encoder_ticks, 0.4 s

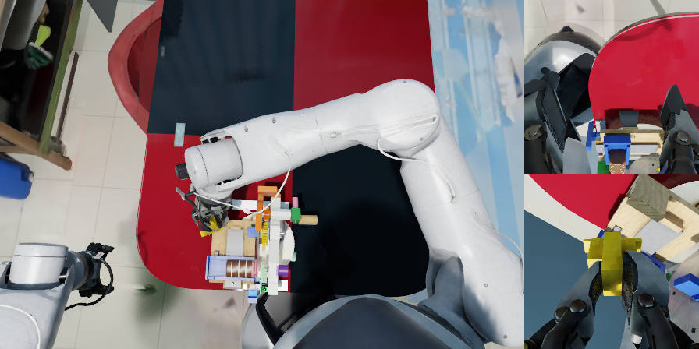R joints 19 -71 -26 -85 85 52 30, 388 19 181, -16 35 -92, -27 -91 -30, 15. L joints -41 -64 68 -84 -107 44 -23, 462 280 171, 0 0 -100, 74 -67 0, 79. Camera 253 -33 994, 17 -14 -97, -64 -77 0
2263,1243,1757,1079,3017,2636,2393,15,1585,1322,2819,1089,835,2545,1791,79

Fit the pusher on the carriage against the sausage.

2353,1120,1670,1083,2939,2547,2496,0,1585,1322,2819,1089,835,2545,1791,79
